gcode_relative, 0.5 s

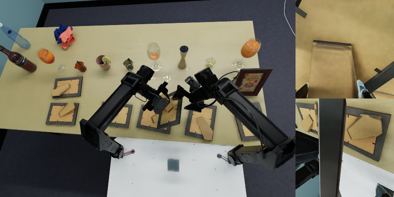R 223 -25 194, -10 71 -70, -26 -70 -67, 86. L 236 41 160, -20 -63 -75, -66 65 -37, 55. Camera -14 11 943, 33 14 -93, 5 -99 -13

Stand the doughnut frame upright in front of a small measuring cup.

T1 G91 G1 X-0.6 Y-0.1 Z-0.1 A0.0 B0.3 C-0.3 S86.3
T2 G91 G1 X0.0 Y0.0 Z0.0 A0.0 B0.0 C0.0 S14.0
